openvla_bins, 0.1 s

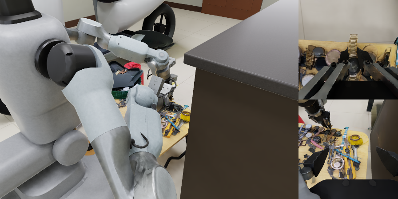R 102 26 1020, 43 8 90, 84 32 -43, 92. L 116 -1 1317, 22 65 73, 73 38 -56, 18. Camera 752, 0 -83 -56

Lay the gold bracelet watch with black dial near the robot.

128 128 128 128 128 128 255 129 123 125 128 128 128 0
